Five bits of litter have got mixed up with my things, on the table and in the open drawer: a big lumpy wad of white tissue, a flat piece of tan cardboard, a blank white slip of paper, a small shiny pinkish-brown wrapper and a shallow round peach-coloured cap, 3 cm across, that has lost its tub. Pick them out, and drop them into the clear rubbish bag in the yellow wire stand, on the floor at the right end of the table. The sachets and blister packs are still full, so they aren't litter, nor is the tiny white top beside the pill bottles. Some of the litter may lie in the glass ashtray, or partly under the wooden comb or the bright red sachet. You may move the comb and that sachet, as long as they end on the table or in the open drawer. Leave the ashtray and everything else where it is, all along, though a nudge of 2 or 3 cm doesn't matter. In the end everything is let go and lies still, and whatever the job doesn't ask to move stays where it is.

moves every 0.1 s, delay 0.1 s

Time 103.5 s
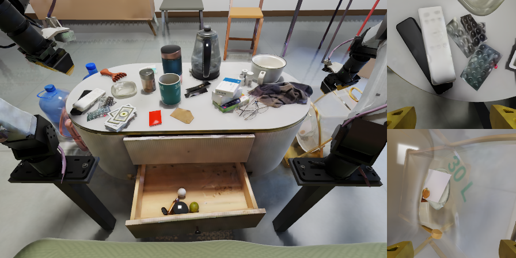C545 R659622431510595529596483522060 L402572385515594529590499456055

R499435500
R496422498
R479422487498498501518
R463428476495496502518
R440454463492491503510
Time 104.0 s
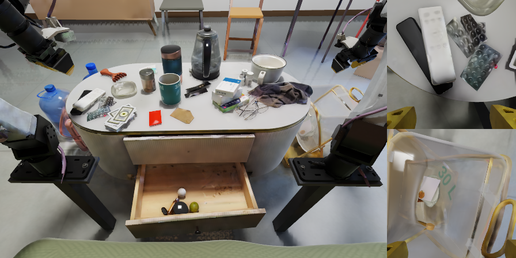C545 R659591431513593534595478522077 L402572385515594529590499456055

R423475459490486504500
R414498454489484504500
R415509454489484503500
R419512456491485502500
R422509459493486501500
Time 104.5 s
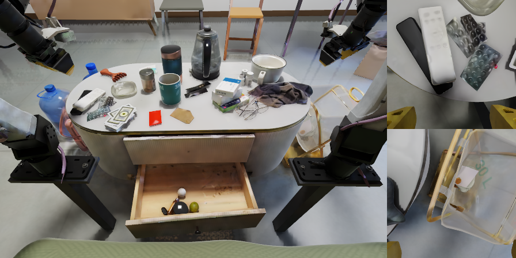C545 R626583415504596528589484543078 L402572385515594529590499456055

R424506461495487501500
R425506461495488500500
R425507460494489500500
R425508459493489500500
R426509457492490500500
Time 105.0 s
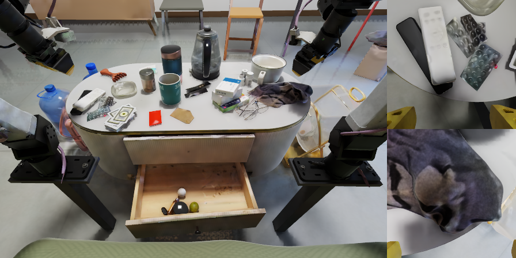C545 R592582400497596526576485563078 L402572385515594529590499456055

R428509456492491500500
R428509456492492499500
R429509458492493499500
R427509463492493498500
R426509469492493498500
